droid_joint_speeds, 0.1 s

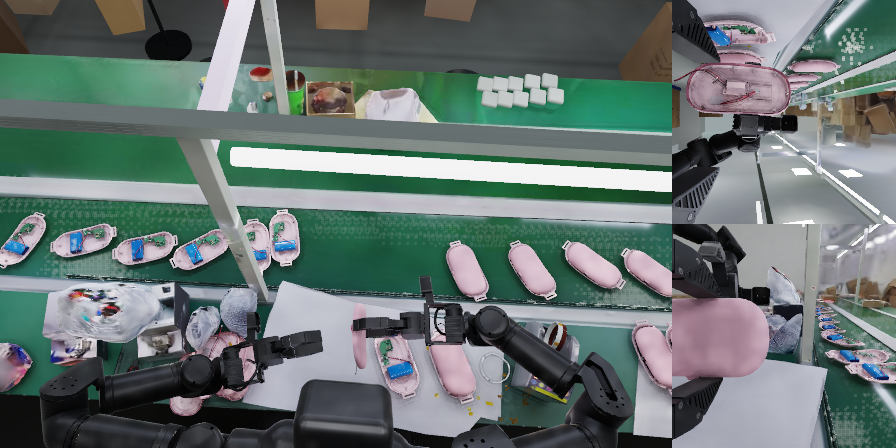R joints -59 -73 80 -116 -143 41 9, 310 -36 151, -5 95 -30, 5 -30 -95, 87. L joints 105 93 60 -141 134 5 -27, 269 34 195, 27 -96 0, 1 0 100, 108. Camera 42 6 1247, 47 3 -88, 7 -100 1

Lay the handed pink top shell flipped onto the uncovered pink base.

[-0.23, -0.10, -0.01, -0.20, -0.20, 0.08, -0.84, 0.34, 0.01, 0.02, -0.01, 0.02, 0.00, 0.00, -0.01, 0.00]
